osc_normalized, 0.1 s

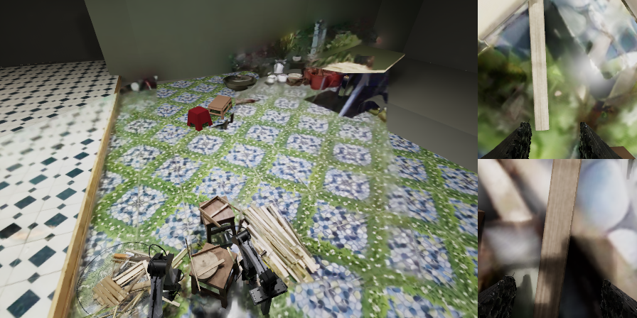R 229 -290 40, 32 -10 -94, -37 -93 -3, 59. L 272 239 127, 29 19 -94, 73 -68 8, 35. Camera -474 53 1710, 74 -28 -61, -36 -93 0

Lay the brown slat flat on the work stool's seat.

[0.003, 0.002, -0.029, -0.004, -0.004, -0.010, -0.26, 0.000, 0.000, 0.000, 0.000, 0.000, 0.000, 0.23]
